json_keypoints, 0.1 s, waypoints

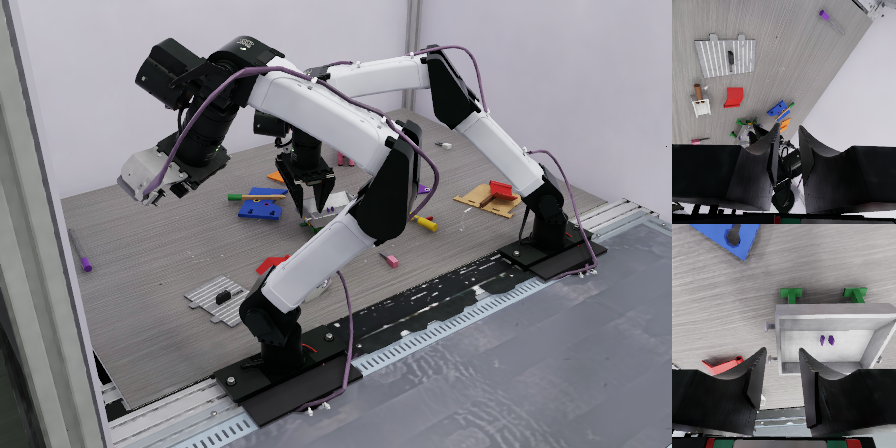R 313 50 65, 21 -4 -98, -18 -98 1, 35. L 167 354 275, 53 18 -83, 74 38 55, 22. Camera -726 720 745, 71 -50 -50, -58 -82 0
{"right": {"points": [287.0, 55.2, 181.9, 317.5, 76.9, 64.6, 307.8, 23.0, 64.9]}, "left": {"points": [103.0, 332.5, 374.8, 182.0, 361.7, 286.8, 151.2, 346.0, 263.7]}}

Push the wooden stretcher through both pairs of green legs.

{"right": {"points": [278.2, 56.6, 206.8, 309.0, 79.1, 89.6, 299.0, 24.8, 89.6]}, "left": {"points": [102.6, 333.1, 374.5, 181.7, 361.8, 286.5, 151.1, 346.5, 263.6]}}
